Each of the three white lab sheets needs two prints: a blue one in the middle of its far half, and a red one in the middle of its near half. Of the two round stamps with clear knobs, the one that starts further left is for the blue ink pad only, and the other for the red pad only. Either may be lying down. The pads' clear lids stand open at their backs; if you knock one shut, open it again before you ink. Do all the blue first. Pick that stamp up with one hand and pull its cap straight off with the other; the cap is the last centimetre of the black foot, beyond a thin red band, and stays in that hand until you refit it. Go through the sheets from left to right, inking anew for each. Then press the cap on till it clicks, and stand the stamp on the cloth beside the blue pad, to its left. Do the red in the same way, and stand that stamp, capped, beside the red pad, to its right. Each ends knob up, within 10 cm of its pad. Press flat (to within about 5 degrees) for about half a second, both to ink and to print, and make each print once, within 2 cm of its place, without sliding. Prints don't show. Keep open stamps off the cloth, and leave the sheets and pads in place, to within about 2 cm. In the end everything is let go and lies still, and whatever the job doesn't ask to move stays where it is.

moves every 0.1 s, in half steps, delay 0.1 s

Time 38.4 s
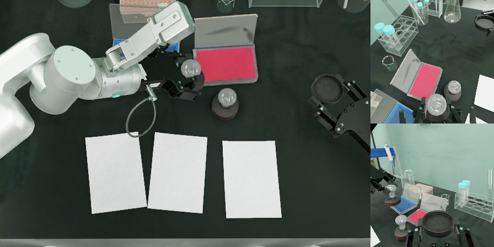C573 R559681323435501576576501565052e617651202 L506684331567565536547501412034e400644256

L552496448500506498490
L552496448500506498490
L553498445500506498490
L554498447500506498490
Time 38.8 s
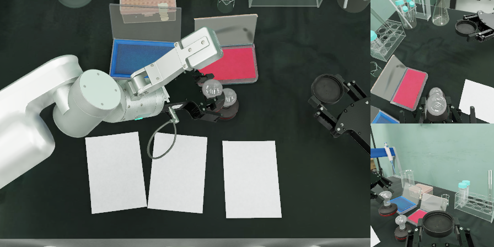C573 R559681323435501576576501565052e617651202 L517684320569564534544501410034e404649256

L552508448500506500490
L552518448500506500490
L548520450500508498490
L544528456500506498490
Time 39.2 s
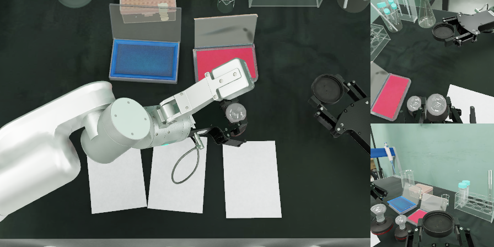C573 R559681323435501576576501565052e617651202 L525687311569565532541501409034e408653256

L542536458500506498490
L540540458
L527552473
L521560481500502500490
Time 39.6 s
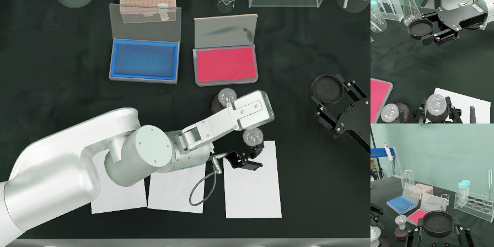C573 R559681323435501576576501565052e617651202 L533694304571564530538501407034e412656254

L513560485
L506540490
L496528494
L492522498
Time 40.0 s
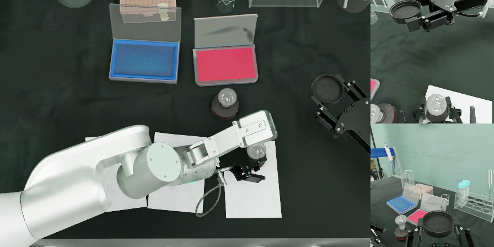C573 R559681323435501576576501565052e617651202 L535705301571564529537500407034e414659252

L488524501
L492514500
L492512500
L492510500
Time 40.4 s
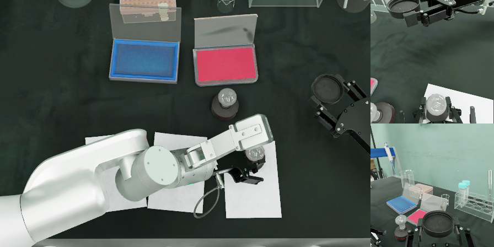C573 R559681323435501576576501565052e617651202 L535706301572563529537500407034e413659252

L492510500
L492510500
L492510500
L499488512
L505464526
L505468524
L511472514
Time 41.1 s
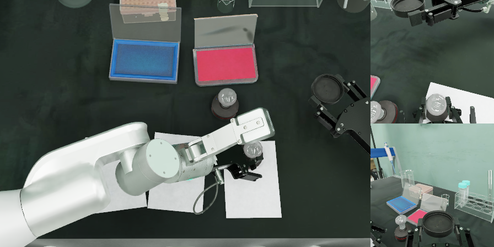C573 R559681323435501576576501565052e617651202 L534705303570565528537500407034e414658253

L508486502
L508486502
L508486502
L508486502
L506488502
L504492502
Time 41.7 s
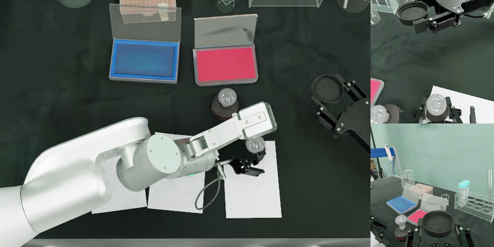C573 R559681323435501576576501565052e617651202 L535703304571565529537501407034e414658254

L502496500
hold
hold
hold
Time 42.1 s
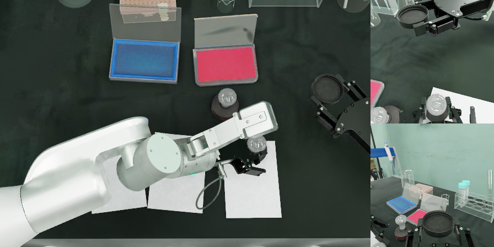C573 R559681323435501576576501565052e617651202 L535702304571564529537501407034e414658254

hold
L480480509500496500490
L459458518500492500490
L447452527502488500490
L447450527502488500490
L447452521500488500490
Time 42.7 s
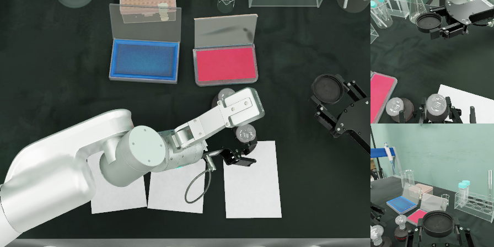C573 R559681323435501576576501565052e617651202 L528694307570564533542500409034e409656253

L447450523500488502490
R484500497 L447454523500488502490
R468500494502500500490 L445452527502488500490
R455502490 L443454527502488500490
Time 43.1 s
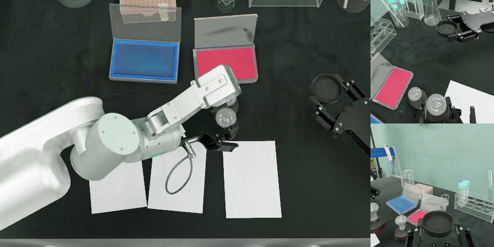C573 R557681323435501576576500565052e616651202 L518684311567564538549500413034e404654250

R443502487 L443456525502488502490
R429500485 L441458525500488502490
R423500484 L441458525500488500490e464468496
R425500484 L439458527502488500490e462462496
